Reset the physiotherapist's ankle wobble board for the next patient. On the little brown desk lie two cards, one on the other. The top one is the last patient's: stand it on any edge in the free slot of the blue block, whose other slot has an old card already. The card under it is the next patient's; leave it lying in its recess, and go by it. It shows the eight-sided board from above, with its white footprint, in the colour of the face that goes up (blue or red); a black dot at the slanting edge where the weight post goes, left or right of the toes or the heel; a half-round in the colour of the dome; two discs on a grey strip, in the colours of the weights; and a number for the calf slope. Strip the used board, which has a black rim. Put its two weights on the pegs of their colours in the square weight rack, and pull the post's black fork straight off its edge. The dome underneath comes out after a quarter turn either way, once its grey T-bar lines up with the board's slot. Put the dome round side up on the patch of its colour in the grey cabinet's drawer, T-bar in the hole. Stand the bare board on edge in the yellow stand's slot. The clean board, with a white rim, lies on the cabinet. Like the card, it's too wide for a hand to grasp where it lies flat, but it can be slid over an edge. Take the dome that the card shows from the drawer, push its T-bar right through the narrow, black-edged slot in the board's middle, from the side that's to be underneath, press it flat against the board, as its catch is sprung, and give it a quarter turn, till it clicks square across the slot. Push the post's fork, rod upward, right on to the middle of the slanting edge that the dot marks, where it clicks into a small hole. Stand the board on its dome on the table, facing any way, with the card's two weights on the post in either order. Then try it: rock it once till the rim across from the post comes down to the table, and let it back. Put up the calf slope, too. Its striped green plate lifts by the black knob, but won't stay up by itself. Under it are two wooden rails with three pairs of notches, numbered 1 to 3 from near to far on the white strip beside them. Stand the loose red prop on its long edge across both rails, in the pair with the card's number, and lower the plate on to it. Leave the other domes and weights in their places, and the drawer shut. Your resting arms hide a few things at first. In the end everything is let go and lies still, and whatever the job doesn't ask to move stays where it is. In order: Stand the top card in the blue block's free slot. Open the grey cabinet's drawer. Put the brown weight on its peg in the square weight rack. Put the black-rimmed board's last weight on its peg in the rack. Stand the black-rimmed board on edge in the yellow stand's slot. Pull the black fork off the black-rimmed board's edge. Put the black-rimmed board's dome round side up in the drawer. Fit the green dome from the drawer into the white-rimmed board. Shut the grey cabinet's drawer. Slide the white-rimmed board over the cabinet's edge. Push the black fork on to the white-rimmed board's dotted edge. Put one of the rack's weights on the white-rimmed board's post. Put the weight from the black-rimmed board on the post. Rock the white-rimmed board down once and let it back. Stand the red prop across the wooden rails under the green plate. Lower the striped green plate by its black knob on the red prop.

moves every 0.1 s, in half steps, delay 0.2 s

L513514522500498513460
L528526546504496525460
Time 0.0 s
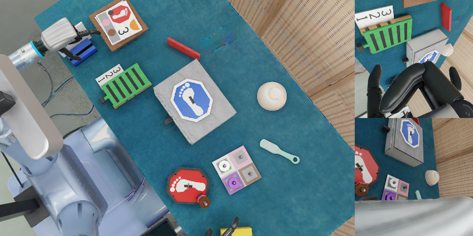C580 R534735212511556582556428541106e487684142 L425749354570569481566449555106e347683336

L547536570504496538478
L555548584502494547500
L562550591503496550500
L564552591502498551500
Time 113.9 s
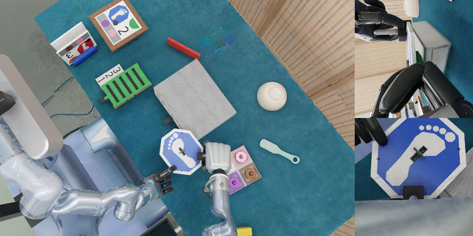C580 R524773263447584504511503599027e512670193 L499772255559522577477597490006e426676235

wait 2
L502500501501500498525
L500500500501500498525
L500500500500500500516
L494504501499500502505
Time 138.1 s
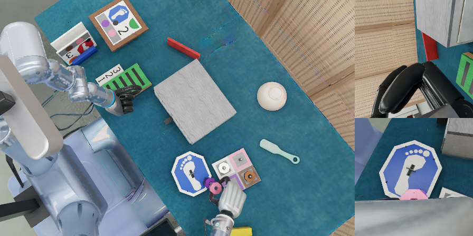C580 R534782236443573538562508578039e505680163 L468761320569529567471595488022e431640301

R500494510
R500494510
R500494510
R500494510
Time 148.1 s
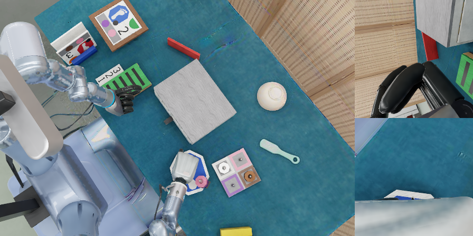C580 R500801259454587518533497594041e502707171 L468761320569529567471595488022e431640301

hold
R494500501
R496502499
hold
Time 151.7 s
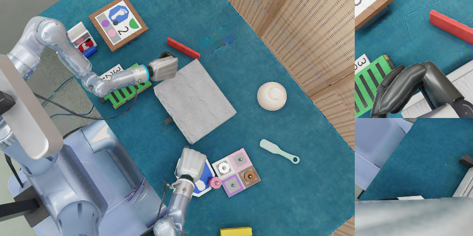C580 R504774258452587511534507594041e511674179 L485779352481591537598517508029e418686337

L518522549459444462500
L518522546459444462500
L517524548459446462500
L518524549460446460500
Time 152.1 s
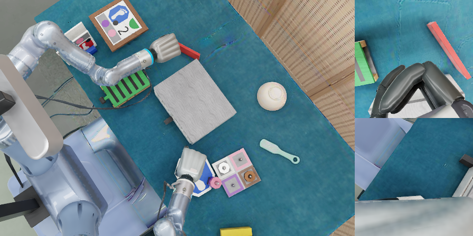C580 R504774258452587511534507594041e511674179 L489782363502600504589497545029e412696338

L518524546462446461500
L519522542462448461500
L514518531470460470500
L508516523478472479500
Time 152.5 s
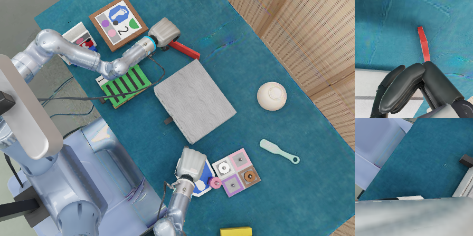C580 R504774259452587511534507594041e511674179 L494786373534592483563491577029e411705336

L507510508488486489500
L503504500
L504500495
hold
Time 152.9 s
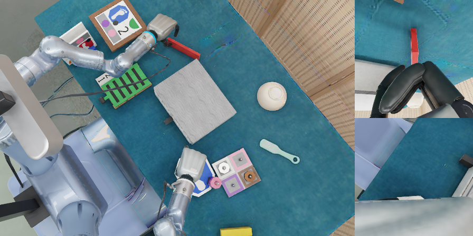C580 R504774259452587511534507594041e511674179 L495788377549585479547495588029e412709333

hold
L504518498
L506536499
L506544495
L507540490
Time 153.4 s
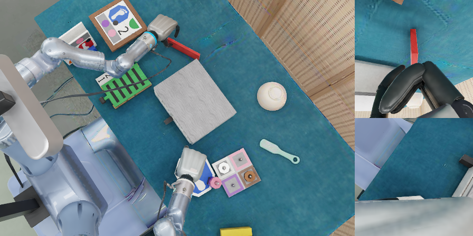C580 R504774259452587511534507594041e511674179 L495790378550584479547494588029e412711332

L506524492500502500468
L502508494500502500468
L500500500502502501491
L499500502502500501494
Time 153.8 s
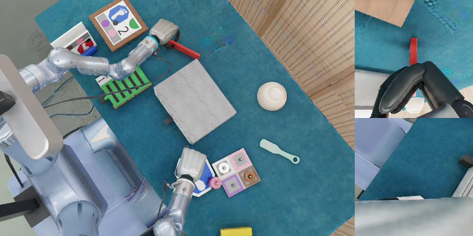C580 R504774259452587511534507594041e511674179 L497797376550584478547495588010e415715327

L498500503502500501494
L498502503500500500494
hold
hold
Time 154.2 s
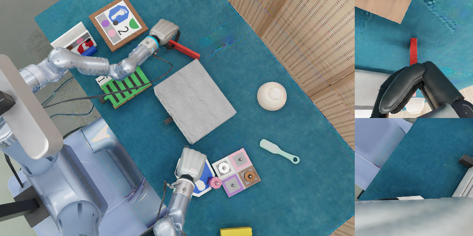C580 R504774259452587511534507594041e511674179 L497796376550584478547495588009e415715327

hold
hold
R470506523500490497506 L494478501
R444512545499480494506 L492454501
R405522566499468494500 L487446508501500498494
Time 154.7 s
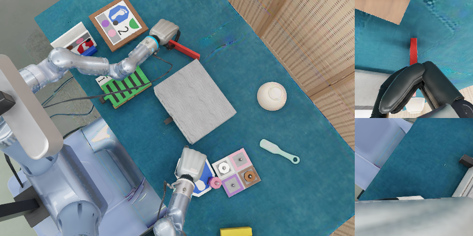C580 R504774259453588511533506594041e511675181 L497796376549584478548495588009e415714328

R394526578499462492500 L482454511502502497494
R385528584499460492500 L462462507505508496494
R389526582500460490500 L445462506508512496494
R389528582501460488500 L413454510512518497494
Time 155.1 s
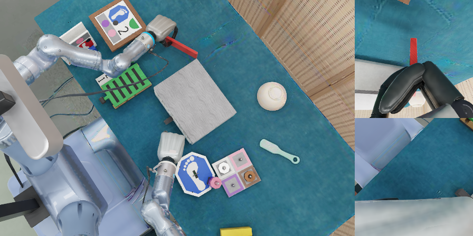C580 R486777273457590500512505599041e512680199 L493787376549584477550494586009e407708335

R389528584503460490500 L392442511516522495494
R388528583503460490500 L372448511517518498494
R388526583504460491500 L367456508516514502494
R388526583507460490500 L366468502514508505494
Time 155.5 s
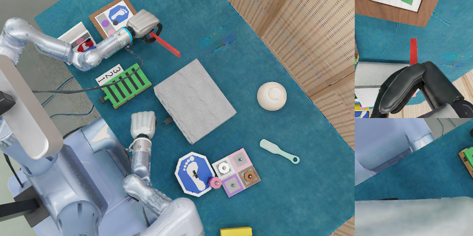C580 R464783290466593491485504599041e505686223 L476778376549584477561485578009e386702343

R389526584508462489500 L364476501511504506494
R392526581507462490500 L365484496510502507494
R396524579507462490500 L368488496508500509494
R422520561506472492500 L396490495505498506494e440458477
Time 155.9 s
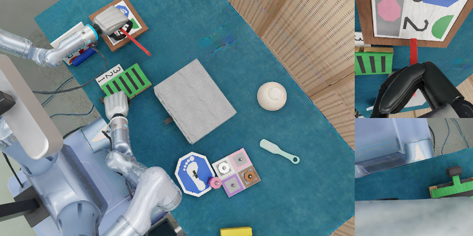C580 R442788307475596487459502591041e491692240 L449772376545587482566481573009e362693342

R440514543506480495500 L424492498505498506494e460466483
R472508521502490497500 L466492499
R491504506 L490496500
L503496500
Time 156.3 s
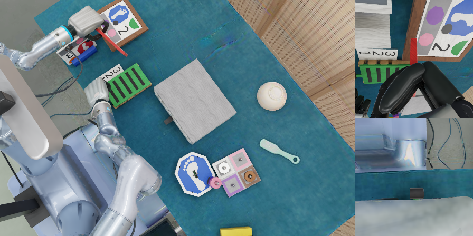C580 R428791318482598488443500582041e480697247 L430771375541590485566482573009e350687338

L503496500
L503496500
L503496500
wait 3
R498520499
R500540497
R498546496
